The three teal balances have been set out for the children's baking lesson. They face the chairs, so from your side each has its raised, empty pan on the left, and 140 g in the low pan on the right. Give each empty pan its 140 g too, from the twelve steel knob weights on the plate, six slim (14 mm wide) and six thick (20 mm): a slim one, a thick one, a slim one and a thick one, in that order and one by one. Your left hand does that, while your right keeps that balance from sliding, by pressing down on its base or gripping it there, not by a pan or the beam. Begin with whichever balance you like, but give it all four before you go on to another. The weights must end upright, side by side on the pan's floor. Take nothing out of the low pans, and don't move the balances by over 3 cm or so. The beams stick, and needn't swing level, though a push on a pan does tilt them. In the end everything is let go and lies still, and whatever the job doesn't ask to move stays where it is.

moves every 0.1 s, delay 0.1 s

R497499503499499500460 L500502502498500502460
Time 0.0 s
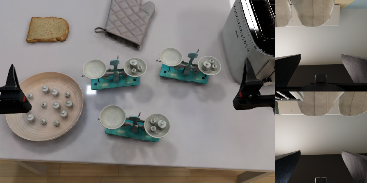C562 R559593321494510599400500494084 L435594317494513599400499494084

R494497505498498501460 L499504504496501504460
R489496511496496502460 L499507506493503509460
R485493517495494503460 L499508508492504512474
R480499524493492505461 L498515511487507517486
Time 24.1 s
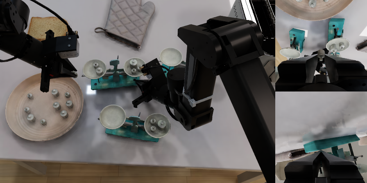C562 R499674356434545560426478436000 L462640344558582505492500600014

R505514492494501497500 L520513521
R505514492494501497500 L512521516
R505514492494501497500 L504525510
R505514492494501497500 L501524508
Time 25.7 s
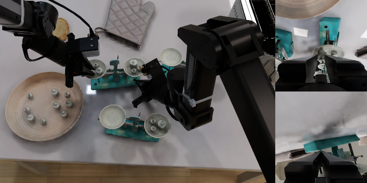C562 R499674356434545560426478436000 L469654352557582503491503600014

R505514492494501497500
R505514492494501497500
R505514492494501497500
R505514492494501497500
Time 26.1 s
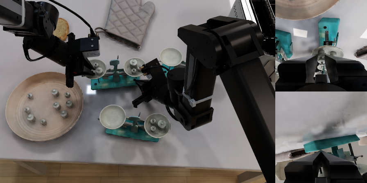C562 R499674356434545560426478436000 L469655352557582503491502600014

R505514492494501497500 L500501500501500500514
R505514492494501497500 L500502500
R505514492494501497500 L500500500
R505514492494501497500 L499498499499500500492
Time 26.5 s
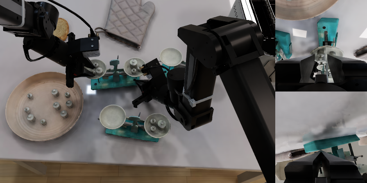C562 R499674356434545560426478436000 L469655352557582504491501600026

R505514492494501497500 L498490499499500500491
R505514492494501497500 L497481499500500500494
R505514492494501497500 L490478498
R505514492494501497500 L484479498
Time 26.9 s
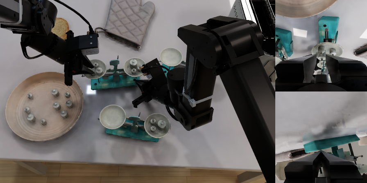C562 R499674356434545560426478436000 L468651352557582504490502600018

R505514492494501497500 L469489494500501500511
R505514492494501497500 L458494492500501499511
R505514492494501497500 L449504490500502499507
R505514492494501497500 L444512489
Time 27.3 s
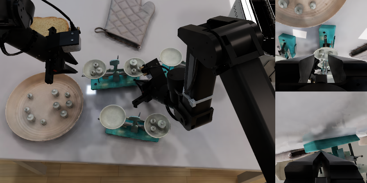C562 R499674356434545560426478436000 L455648351556583505489501599028

R505514492494501497500 L448522487
R505514492494501497500 L454527488
R505514492494501497500 L470530491
R505514492494501497500 L483531494
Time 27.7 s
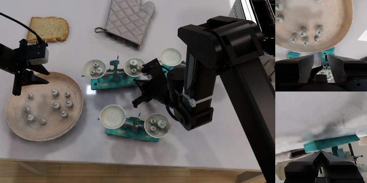C562 R499674356434545560426478436000 L436657346557582505489502599028

R505514492494501497500 L496524497
R505514492494501497500 L501517499
R505514492494501497500 L502508500
R505514492494501497500 L502503499
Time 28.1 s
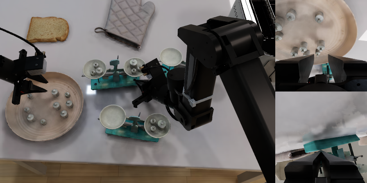C562 R499674356434545560426478436000 L433665346557582504491501600028

R505514492494501497500 L501500498
R505514492494501497500 L501500498
R505514492494501497500 L501500497
R505514492494501497500 L501500498
R505514492494501497500 L501500498
R505514492494501497500
R505514492494501497500
R505514492494501497500 L503504499
R505514492494501497500 L505508500
R505514492494501497500 L508512501
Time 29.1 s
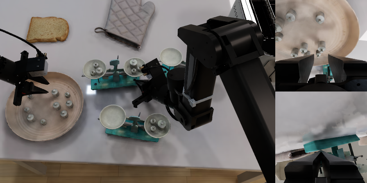C562 R499674356434545560426478436000 L434667345557582504491502600028

R505514492494501497500 L509513502
R505514492494501497500 L508512502
R505514492494501497500 L506510503
R505514492494501497500 L504506503
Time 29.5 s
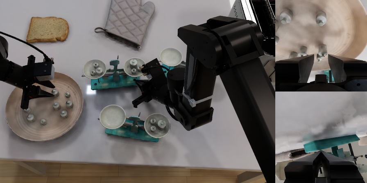C562 R499674356434545560426478436000 L437672345557582503492502600028

R505514492494501497500 L503503503
R505514492494501497500 L502502502
R505514492494501497500 L502502502
R505514492494501497500 L501500502500499500484
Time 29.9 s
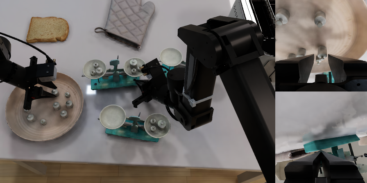C562 R499674356434545560426478436000 L438673345557582503492502600028

R505514492494501497500 L500499502500499500483
R505514492494501497500 L500499502500499500490
R505514492494501497500 L500499502501499500493
R505514492494501497500 L500499501500499500493
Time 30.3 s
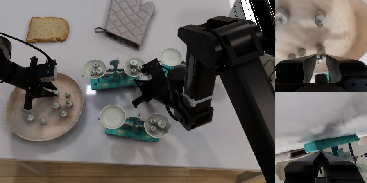C562 R499674356434545560426478436000 L438673345557582503491502600019

R505514492494501497500 L500499502500500500493
R505514492494501497500
R505514492494501497500
R505514492494501497500
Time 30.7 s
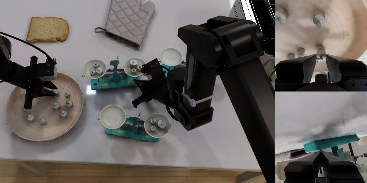C562 R499674356434545560426478436000 L438673346557582504491502600019

R505514492494501497500
R505514492494501497500 L500491499
R505514492494501497500 L500483500
R505514492494501497500 L503466502
R505514492494501497500 L506455503
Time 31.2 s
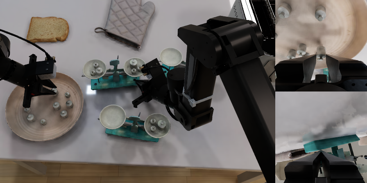C562 R499674356434545560426478436000 L438669345557582503491502600019

R505514492494501497500 L520446507
R505514492494501497500 L531443510
R505514492494501497500 L542450513
R505514492494501497500 L545457516
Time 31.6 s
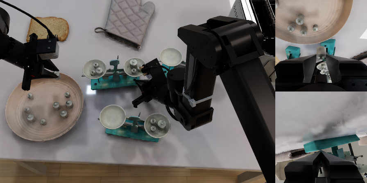C562 R499674356434545560426478436000 L446649349557582503493501600019

R505514492494501497500 L544472516
R505514492494501497500 L541482516
R505514492494501497500 L530500513
R505514492494501497500 L522513511
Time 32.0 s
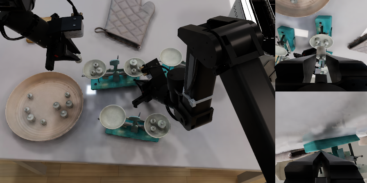C562 R499674356434545560426478436000 L463639355557582502493502600019

R505514492494501497500 L510523507
R505514492494501497500 L503525506
R505514492494501497500 L500521505
R505514492494501497500 L499518504
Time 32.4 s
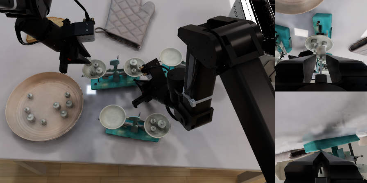C562 R499674356434545560426478436000 L467647357557582502492503600019

R505514492494501497500 L500512503
R505514492494501497500 L500510503
R505514492494501497500 L500507503
R505514492494501497500 L500506502
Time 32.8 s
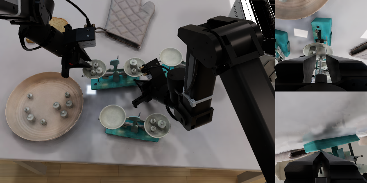C562 R499674356434545560426478436000 L467652357557582502491503600019

R505514492494501497500 L500503502
R505514492494501497500 L500502502
R505514492494501497500 L500501502
R505514492494501497500 L500501502
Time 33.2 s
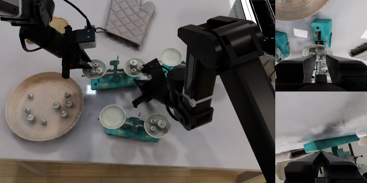C562 R499674356434545560426478436000 L467653357557582502491503600019

R505514492494501497500 L500501502
R505514492494501497500 L500501502
R505514492494501497500
R505514492494501497500
R505514492494501497500
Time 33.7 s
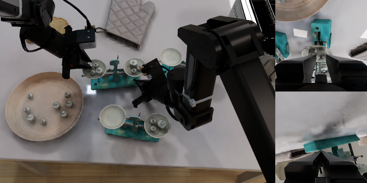C562 R499674356434545560426478436000 L467653357557582503491503600019

R505514492494501497500
R505514492494501497500 L500501501501500500514
R505514492494501497500
R505514492494501497500 L500500499
R505514492494501497500 L500498498499499500492
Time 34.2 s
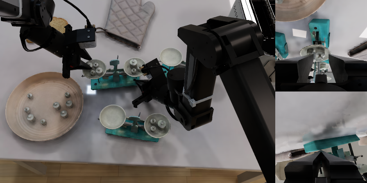C562 R499674356434545560426478436000 L467653358557582504491501600031

R505514492494501497500 L499493499500500500491
R505514492494501497500 L499488500500500500494
R505514492494501497500 L497483500
R505514492494501497500 L496481500
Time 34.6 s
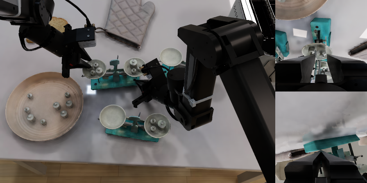C562 R499674356434545560426478436000 L467651357557582503491503600024

R505514492494501497500 L492484499
R505514492494501497500 L489488497
R505514492494501497500 L483494494501502500500
R505514492494501497500 L479498490
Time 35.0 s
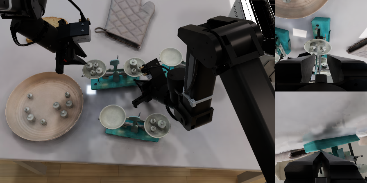C562 R499674356434545560426478436000 L463647357556583504490502600024

R502505496497500498500 L475505487501503499500
R500496500500500500500 L472508486501504499500
R500495499 L471514485501505499500
R501494499 L471521483500505499500
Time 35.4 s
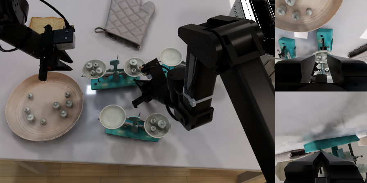C562 R499674355435546560426478436000 L453649352556583503493501600024

R505493498498502503500 L475525483500505499500
R510491496496504505500 L479525486501505499500
R518488495494509507500 L486524489501504499500
R522485494494512508500 L490523492501503499500
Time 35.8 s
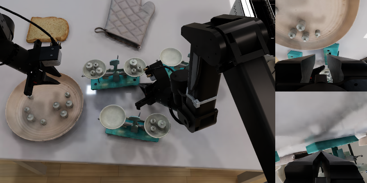C562 R503674352436549559424473441000 L444658346557582500497502600024

R529484494494521508500 L496520494
R535483496494528507500 L499517496
R539484500496535506500 L502512498
R540485502497538504500 L503509498
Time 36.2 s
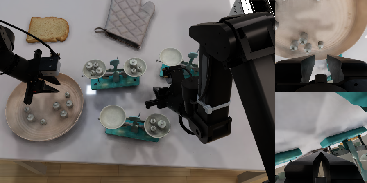C562 R515671348451553569413463467000 L442665345557582499498502600024

R542487504497541502500 L503504498
R545489507497542501500 L502502498
R545495509496540499500
R545500509495536497500 L501500498
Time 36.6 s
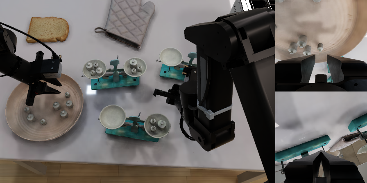C562 R530668349489558581409462515000 L443667345557582500499501600024

R538503511496526497500 L501500498
R533505512496519497500 L501500498
R523504511498510498500 L501500498
R514502510500503498500 L501500498
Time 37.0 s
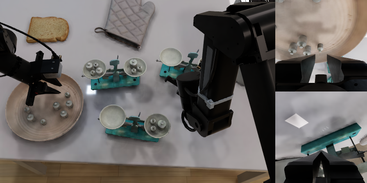C562 R543670353516563576416469544000 L443667345557582500499501600024

R507500507
R502498505
R499496505
R499495505
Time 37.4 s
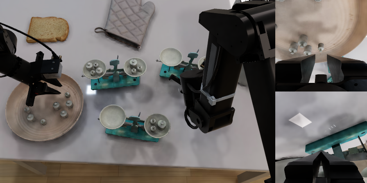C562 R546671354519564575416471546000 L443667344557582499499501600024

R499496504
R499496504
R500496504
R500497502
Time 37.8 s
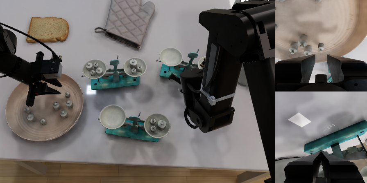C562 R546671355518563575416470545000 L443667344558582499499501600024

R500498502
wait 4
R501501501 L502503500
R502502502 L503506500
R503503503500499500500 L505509501
